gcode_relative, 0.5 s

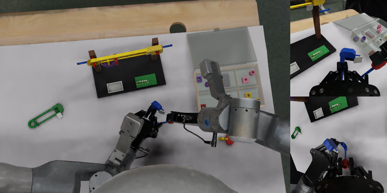R 268 -74 141, 17 48 -86, -15 -85 -51, 14. L 298 -21 99, 75 -54 -39, -54 -83 10, 5. Camera 133 11 1190, 19 -2 -98, -8 -100 0

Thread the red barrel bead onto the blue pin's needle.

T1 G91 G1 X0.4 Y4.9 Z-10.2 A-0.1 B-0.2 C0.1 S0.0
T2 G91 G1 X0.1 Y0.3 Z-0.5 A0.2 B-0.1 C0.0 S0.0
